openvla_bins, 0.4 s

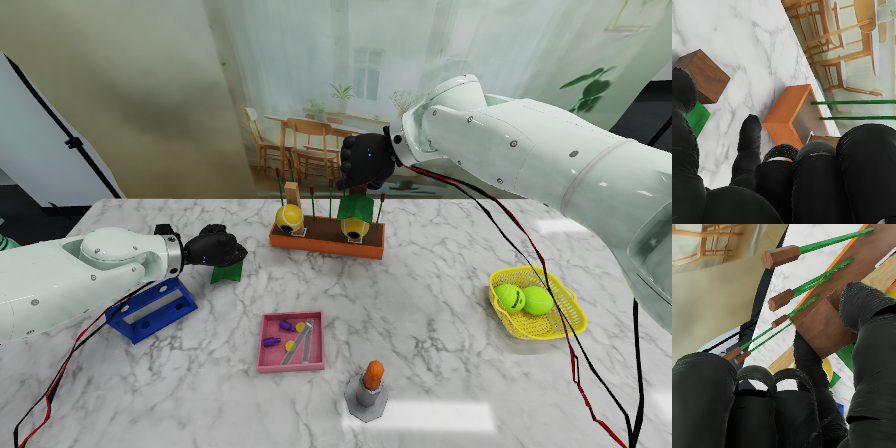R 49 -87 598, 5 45 89, 99 12 -11, 33, tips 1 -120 200, 0 -164 191, -10 -130 105, 7 -131 92, 23 -123 99. L -274 47 678, -26 -11 96, 96 -14 25, 50, tips -37 113 208, -40 180 193, -21 130 100, -12 126 85, 11 123 92. Camera 611, 0 -68 -74

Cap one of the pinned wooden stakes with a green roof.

128 132 132 128 128 128 0 128 128 128 128 128 128 128 128 128 128 128 128 128 128 128 128 128 128 128 128 128 144 128 128 128 128 128 128 128 128 128 128 128 128 128 128 128
